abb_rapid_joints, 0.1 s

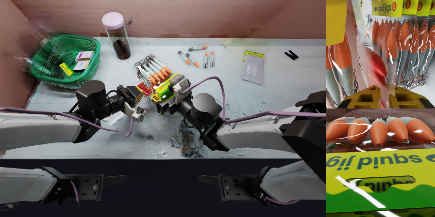R joints 44 102 29 66 4 1, 323 -12 129, 76 64 -14, 64 -77 0, 90. L joints -27 94 25 46 21 97, 326 81 95, 61 -70 -36, -25 26 -93, 6. Camera 51 -5 554, 42 0 -91, 0 -100 0
T_ROB_R: MoveAbsJ [44.3,102.2,28.6,65.6,4.3,0.6], vmax, fine, tool0;
T_ROB_R: g_MoveTo 89.6;
T_ROB_L: MoveAbsJ [-27.0,93.6,25.2,45.9,20.7,97.2], vmax, fine, tool0;
T_ROB_L: g_MoveTo 6.0;

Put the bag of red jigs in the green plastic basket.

T_ROB_R: g_MoveTo 76.4;
T_ROB_L: MoveAbsJ [-26.7,94.7,22.9,54.2,21.7,96.3], vmax, fine, tool0;
T_ROB_L: g_MoveTo 0.0;
